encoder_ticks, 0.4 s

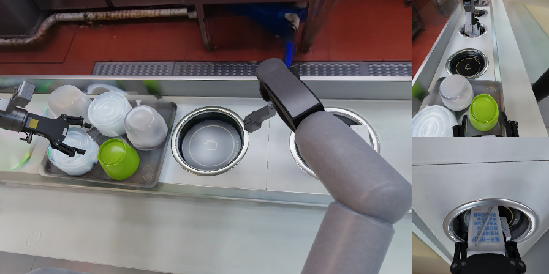R joints 111 22 -140 -62 25 32 77, 526 -316 157, -3 -42 -91, 100 -8 0, 58. L joints -130 58 148 -71 -74 -9 -80, 455 283 277, 5 -73 -68, -100 -6 -1, 69. Camera 103 -189 961, 46 19 -87, 10 -98 -16
3310,2301,458,1343,2334,2416,2927,58,564,2710,3736,1236,1205,1951,1142,69

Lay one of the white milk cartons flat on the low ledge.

3367,2325,458,1286,2327,2442,2925,48,564,2710,3736,1236,1205,1951,1142,70
